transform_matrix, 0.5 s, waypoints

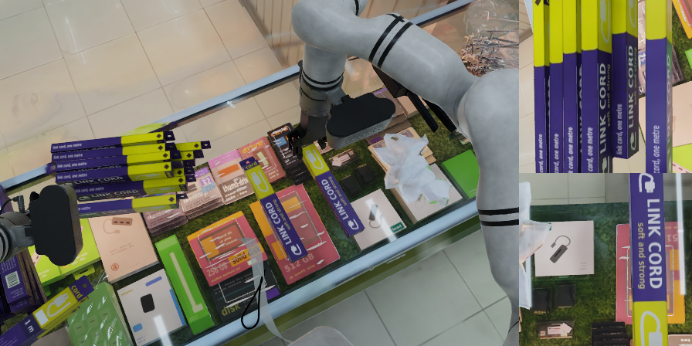R 410 -199 42, -4 -1 -100, 0 100 -1, 43. L 480 245 49, 47 -16 -87, -82 28 -49, 15. Camera 118 43 743, 37 -18 -91, -43 -90 0
right matrix: -0.999 -0.003 -0.038 0.410 -0.003 1.000 -0.011 -0.199 0.038 -0.011 -0.999 0.042; gripper: 0.043
left matrix: -0.328 -0.822 0.466 0.480 -0.945 0.285 -0.163 0.245 0.001 -0.494 -0.870 0.049; gripper: 0.015

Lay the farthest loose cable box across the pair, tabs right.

right matrix: -1.000 0.000 -0.029 0.406 0.000 1.000 -0.001 -0.192 0.029 -0.001 -1.000 0.071; gripper: 0.044
left matrix: -0.324 -0.820 0.471 0.470 -0.946 0.283 -0.158 0.249 -0.004 -0.497 -0.868 0.075; gripper: 0.000
